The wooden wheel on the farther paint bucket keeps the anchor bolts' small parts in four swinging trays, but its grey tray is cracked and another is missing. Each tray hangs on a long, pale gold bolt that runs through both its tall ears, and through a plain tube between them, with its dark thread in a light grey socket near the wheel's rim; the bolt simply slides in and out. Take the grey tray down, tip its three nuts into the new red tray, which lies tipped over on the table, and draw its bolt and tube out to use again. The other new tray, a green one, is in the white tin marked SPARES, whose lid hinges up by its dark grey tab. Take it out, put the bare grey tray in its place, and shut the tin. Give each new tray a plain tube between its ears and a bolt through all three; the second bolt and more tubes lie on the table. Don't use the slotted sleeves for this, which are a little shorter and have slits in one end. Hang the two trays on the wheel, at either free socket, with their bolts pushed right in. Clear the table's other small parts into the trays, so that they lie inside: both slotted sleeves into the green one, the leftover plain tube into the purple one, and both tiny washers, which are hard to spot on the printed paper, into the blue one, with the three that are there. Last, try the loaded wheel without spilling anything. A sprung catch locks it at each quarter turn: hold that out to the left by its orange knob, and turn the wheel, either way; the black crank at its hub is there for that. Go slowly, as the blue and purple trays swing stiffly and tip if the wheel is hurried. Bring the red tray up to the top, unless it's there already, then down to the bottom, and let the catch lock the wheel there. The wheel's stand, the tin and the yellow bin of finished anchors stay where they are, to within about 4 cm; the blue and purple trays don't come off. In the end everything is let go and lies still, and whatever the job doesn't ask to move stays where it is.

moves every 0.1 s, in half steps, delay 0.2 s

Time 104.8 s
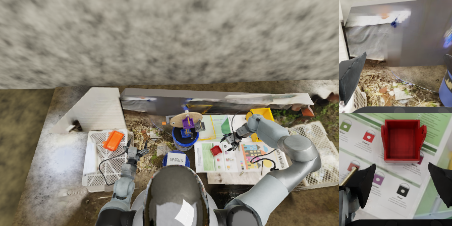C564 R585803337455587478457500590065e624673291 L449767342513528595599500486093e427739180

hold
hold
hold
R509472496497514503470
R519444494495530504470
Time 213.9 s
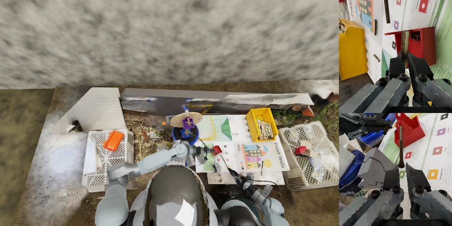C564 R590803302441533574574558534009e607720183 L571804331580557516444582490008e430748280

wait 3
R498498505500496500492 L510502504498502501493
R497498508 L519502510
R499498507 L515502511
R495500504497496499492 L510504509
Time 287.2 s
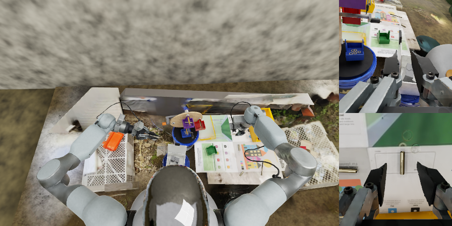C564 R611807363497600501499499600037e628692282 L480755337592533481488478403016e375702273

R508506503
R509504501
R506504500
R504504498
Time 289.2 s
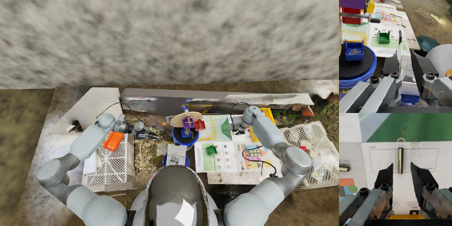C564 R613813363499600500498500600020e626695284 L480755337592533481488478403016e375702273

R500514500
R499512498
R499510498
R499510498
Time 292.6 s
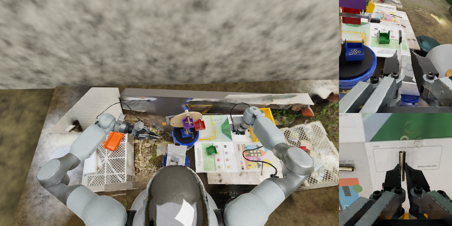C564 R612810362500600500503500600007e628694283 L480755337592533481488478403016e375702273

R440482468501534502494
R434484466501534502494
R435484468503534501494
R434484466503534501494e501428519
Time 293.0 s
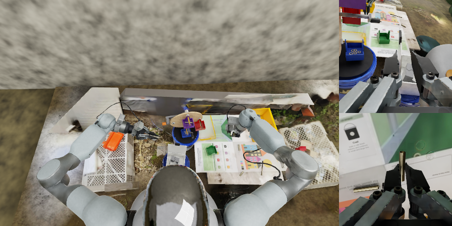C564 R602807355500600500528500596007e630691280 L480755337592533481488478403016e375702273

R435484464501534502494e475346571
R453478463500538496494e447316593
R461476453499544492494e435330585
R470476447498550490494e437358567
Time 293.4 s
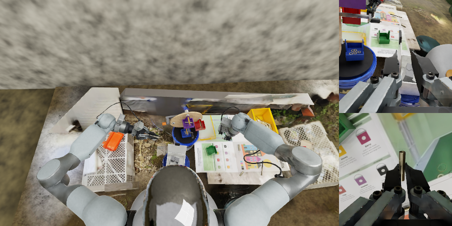C564 R586806350495600501547502588007e627679285 L480755337592533481488478403016e375702273

R469474446498550490494e446392548
R461476447498548490494e460428529
R471484466500524494494
R469490476499514498494
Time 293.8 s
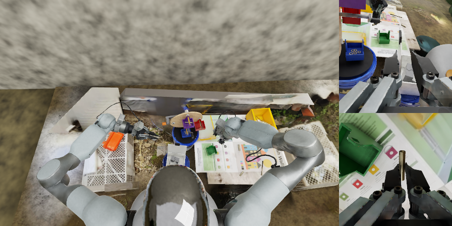C564 R579803342499600501574500568007e620661295 L480755337592533481488478403016e375702273

R467490483500522500494e483480511
R457490479501522502494e474472517
R479492491502510499494
R484494492500506500494
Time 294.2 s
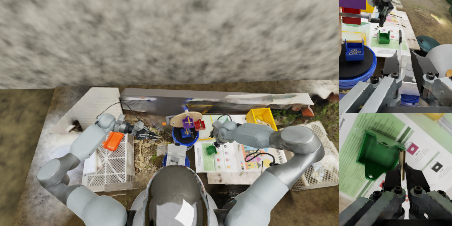C564 R573801337500600500581500558007e616657297 L480755337592533481488478403016e375702273

R483492494502510499494e472472516
R476490495503510501494e462464522
R485492495502506499494
R492496497500506500494
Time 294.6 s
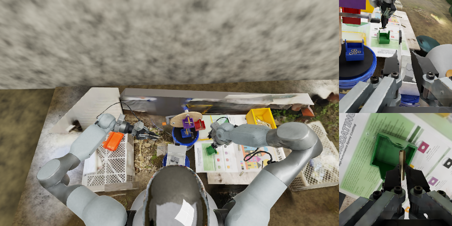C564 R569800334500600500586500551007e612653300 L480755337592533481488478403016e375702273

R488494498500506500494e467474515
R487494501502506499494e459468521
R489494500502504499494
R491496495500504500494
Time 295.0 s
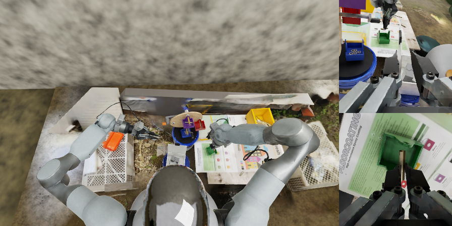C564 R567800333500600500588500547007e608649302 L480755337592533481488478403016e375702273

R493496499e476482510
R493496505e476482510
R499494507
R498496505
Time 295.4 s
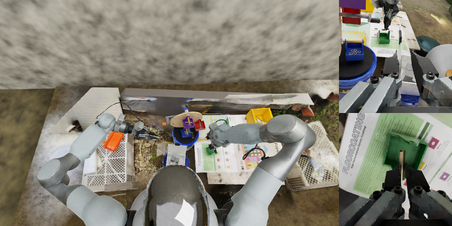C564 R566800332500600500589500545007e603646304 L480755337592533481488478403016e375702273

R498496505
R497498503
R497498503
R495496504
R497496503
R497496503
R498498505
R498498505
R498498505
R498498505
R496520506
R497542508
R497534503
R497528503
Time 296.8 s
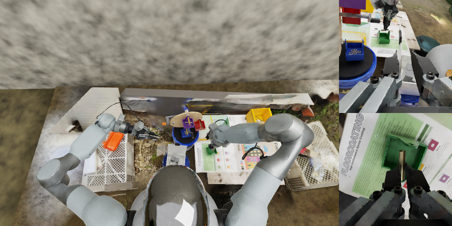C564 R566804332500600500589500545007e601648306 L480755337592533481488478403016e375702273

R496528506e480516519
R499530503e478516520
R503518501
R501514502
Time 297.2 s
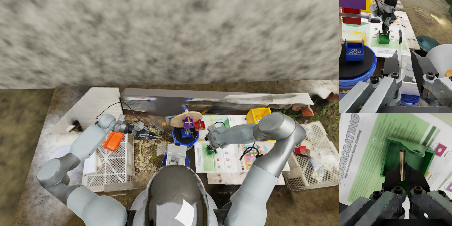C564 R566809332500600500589500545007e599652309 L480755337592533481488478403016e375702273

R499514503
R499516503
R497512503
R497510503
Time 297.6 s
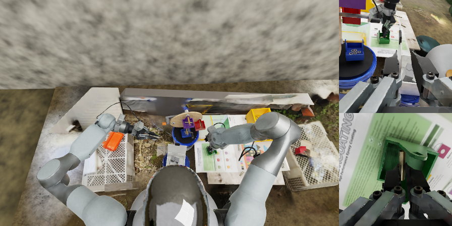C564 R566812332500600500589500545007e598654311 L480755337592533481488478403017e375702273

R496510506
R496510506
R495508504
R497504503
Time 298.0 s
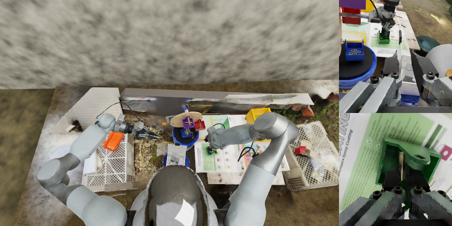C564 R566815332500600500589500545007e597656312 L480755337592533481488478403017e375702273

R497502503e489496505
R498500505e491496504
R500498504
R500498504
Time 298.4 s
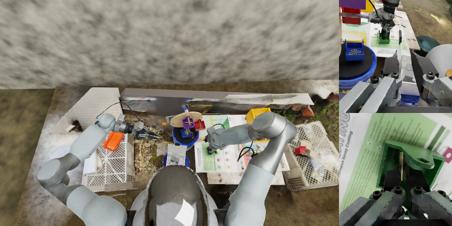C564 R566816332500600500589500545007e596657312 L480755337592533481488478403017e375702273

R500498504
R500498504
R500498504
R500498504
R499498503
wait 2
R498498501500500500514
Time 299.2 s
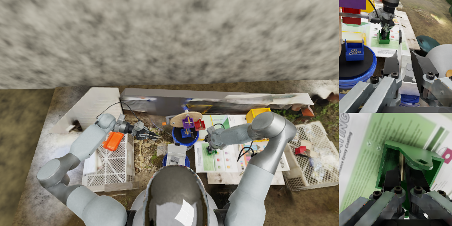C564 R566815333500600500589500545007e596656312 L480755337592533481488478403017e375702273

R498498501500500500509
R500500500500500500507
hold
hold
hold
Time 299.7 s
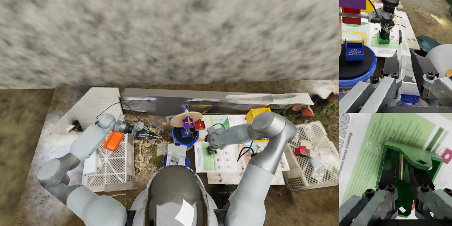C564 R566815333500600500589500545015e596655312 L480755337592533481488478403017e375702273

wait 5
R500470500
R500440500
R499432503
R501438497502502499500
R505438491502504499500
R515454485502512499500
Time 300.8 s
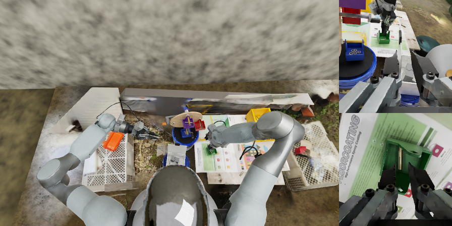C564 R566804333500600501589499545015e598647308 L480755337592533481488478403017e375702273

R526474479501518497500
R541490464501528497500
R550492458505536496500 Le497488503
R556494451504540494500e539490463 Le497486503
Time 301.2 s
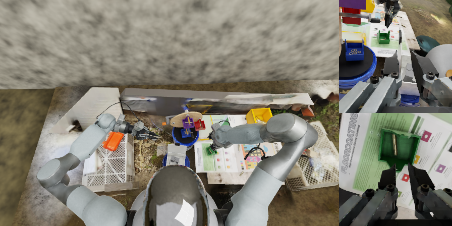C564 R570797330502600502593498535015e602642303 L480755337592533481488478403017e375702273

R553494450502538495500e540492460
R555496454502538495500
R555498454504540494500
R553502455505538496500
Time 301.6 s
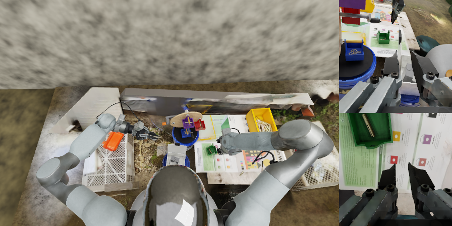C564 R583796321507600504600493505015e612641294 L480755337592533481487478403017e375701274

R552506453505538496500e565524437
R554512452504540494500e571538430
R549518452503542497500
R550522454503540497500
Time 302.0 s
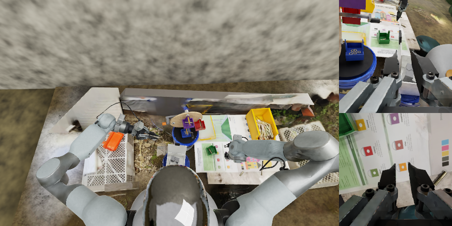C564 R594798312513599505596488476015e622644284 L480755337592533481488478403017e375700274

R555526456505538496500e558550425
R532516472501522497500e550550432 Le497488503
R519514477502520499500 L527508493502500504500e502492510
R527512487506522498500 L556516488501502508500
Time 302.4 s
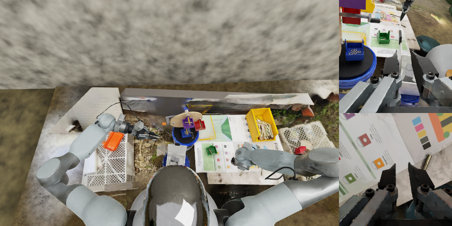C564 R604801304517599504588487455015e631651273 L480755337593533481488478403017e375700274

R534518473503524497500e533544437 L569516478500504506500
R525512481501516497500e530544440 L548508485
R515510489502514499500 L536508487499502503500
R519508492502514499500 L535512490500502504500
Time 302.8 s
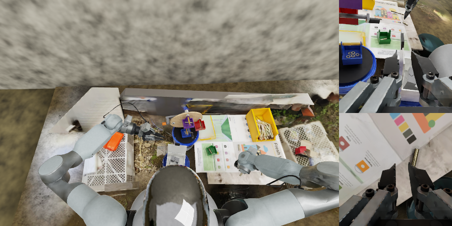C564 R609805300519598503580486442015e637659262 L490757336591537481488479403017e377700277

R519508488501514497500e516532455 L538510487
R517506489501510497500e516536450 L529506491501502502500
R508506493503508501500 L523506493
R507504497502506499500 L519506492499502503500
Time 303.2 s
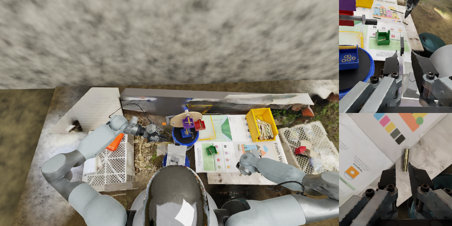C564 R612806297521598502575485435015e640664255 L496759335590539481488479403017e378701279

R509504496502506499500 L517506493
R509504496e505520474 L516504496
R509504496500504500500e506522472 L514502497
R506502498499506498500 L511504495501502502500
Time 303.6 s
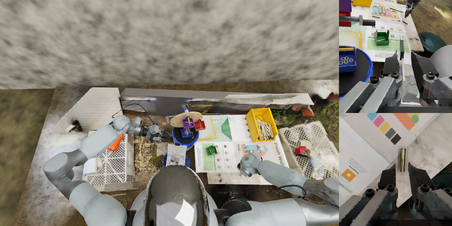C564 R614807296521598502573486433015e641667250 L500760334590539480488478403017e379702280

R506502500 L511504495
R506502498e503516481 L509502496
Re504516477 L506502498
L503502497
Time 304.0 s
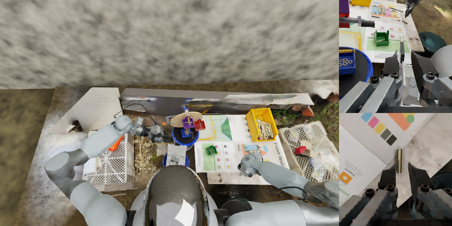C564 R615807296522598501571485431015e642669248 L501761333589540480488479403017e380702281

hold
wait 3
R500514500e495490526
R499524498e493484546
R501526497
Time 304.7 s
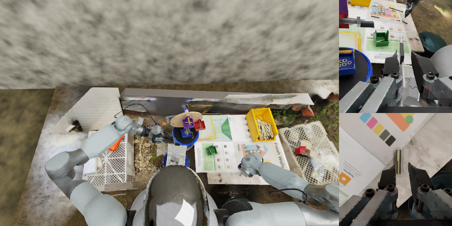C564 R615808296521598502571486431015e642670248 L502761333589540480487479403017e380703281

R501520497
R502516499
R500514500
R500512500e499506507
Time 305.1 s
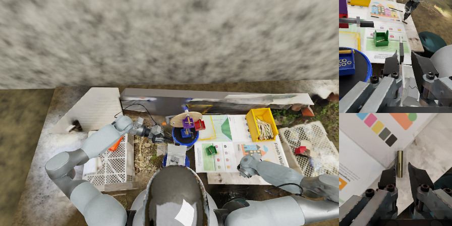C564 R615813295522598502571485431015e640669255 L502761333589540479487479403017e380703281

R500512500e501510502
R500510500
R500508500
R499508503
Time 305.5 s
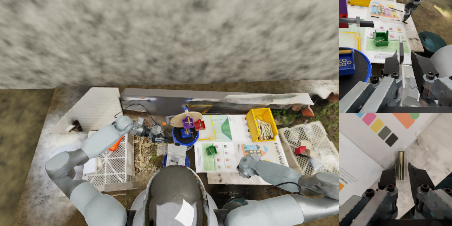C564 R615815295522598501571485431015e640669257 L502761333589540479487479403017e380703281

R498506501
hold
hold
R501502502501502502505
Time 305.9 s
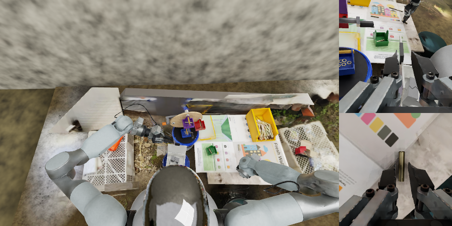C564 R615816295522598501571485431014e640670258 L502761333589540479487479403017e380703281

R501502502501502502486
R501502502503502501485
R500500500500500500490
R497500499500500500494
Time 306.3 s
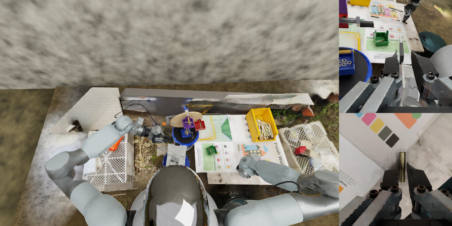C564 R615816296521598502570486430009e640670258 L502761333589540479487479403017e380703281

R497500499500500500494
R497500499500500500494
hold
hold
hold
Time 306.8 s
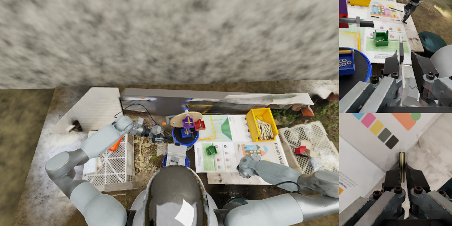C564 R615816296521598502570486430007e640670256 L502761333589540479487479403017e380703281

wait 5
R500476500
R498452501
R486456512501496502494
R474472521502492504494
R462480535500484504494e496492528
R451482548499478507494e490486554
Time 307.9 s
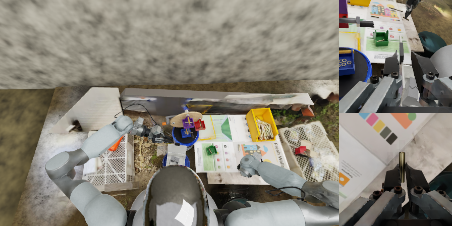C564 R613809296521598501572486432007e641670251 L502761333589540479487479403017e380703281

R447486550499476507494
R449488549498476505494
R449488549498474505494
R447486554499474507494e484496550
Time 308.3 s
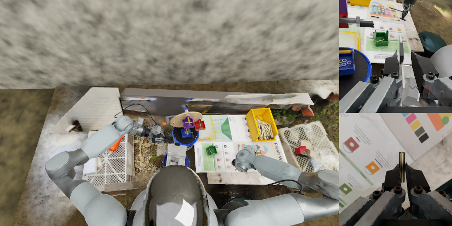C564 R604806304516599502581488443007e639668259 L502761333589540479487479403017e380703281

R469492534500486504494e494506522
R469492536499486503494
R458490541497480503494
R445484557499474507494e480500547
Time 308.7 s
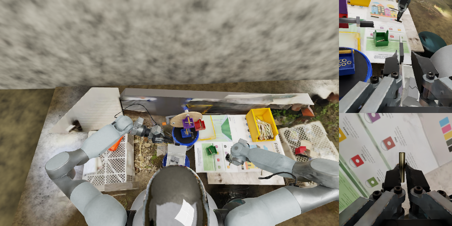C564 R594804312512599502590490457007e636666270 L502761333589540479487479403017e380703281

R469490534500486504494e492508518
R471492535500486504494
R459490543498480505494
R448486553500478504494
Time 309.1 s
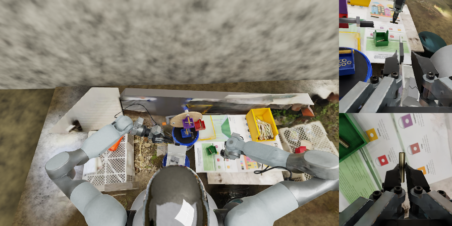C564 R585802319507600502595494470007e632666277 L502761333589540479487479403017e380703281

R468490537501486502494e488508522
R475492528499488503494e495514513
R478494526500488504494
R476492531502488504494
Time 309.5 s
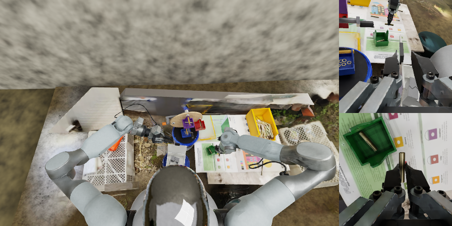C564 R577800325504600501598496482007e629666284 L502761333589540479487479403017e380703281

R482494525501492502494
R485496521499492503494
R488496518499494503494
R492496516
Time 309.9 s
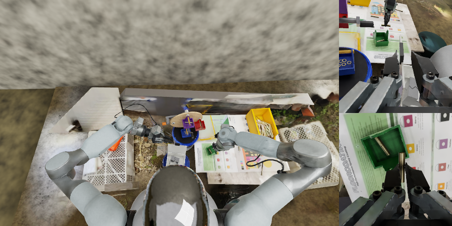C564 R572799330501600500599499490007e627666287 L502761333589540479487479403017e380703281

R492496512500496500494
R492498512
R493498514501496502494
R492496512e499504503
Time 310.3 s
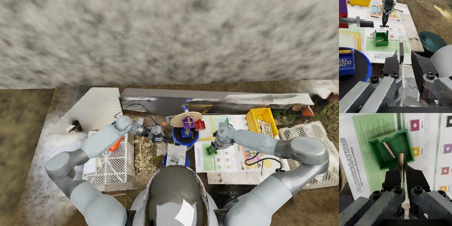C564 R570799331501600500600499492007e625666289 L502761333589540479487479403017e380703281

R497496510
R499498507
R502500506
R502500506
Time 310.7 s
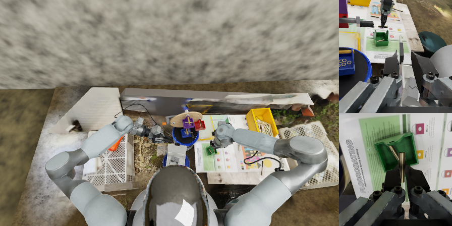C564 R569799333500600500600500494007e625666289 L502761333589540479487479403017e380703281

R502498506
R502498504
R502498504
R502498504
R502498504
R502498504
R502498504
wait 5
R500524500
R500546500500498500494
R500540496
R502534495
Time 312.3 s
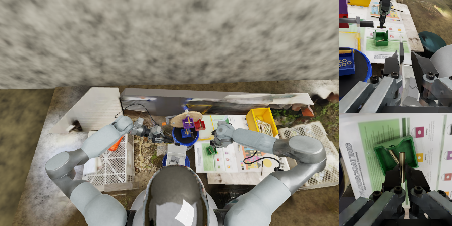C564 R569802334500600501600500494007e624668291 L502761333589540479487479403017e380703281

R500534500
R500534496
R501522497
R501518497
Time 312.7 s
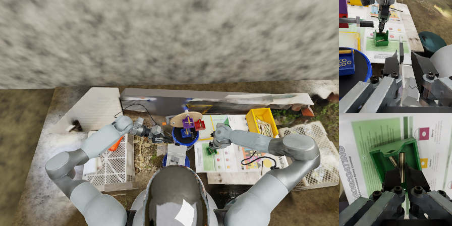C564 R569808334500600501600500494007e622671293 L502761333589540479487479403017e380703281

R499518498
R498520496
R498518496
R501516497
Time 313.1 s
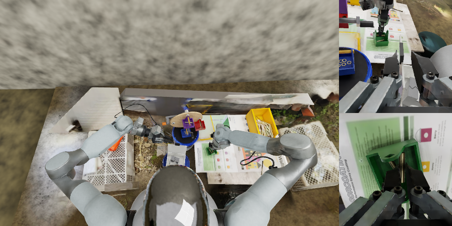C564 R569811334500600501600500494007e621672294 L502761333589540479487479403017e380703281

R501514497
R501514497
R498512496
R498508496
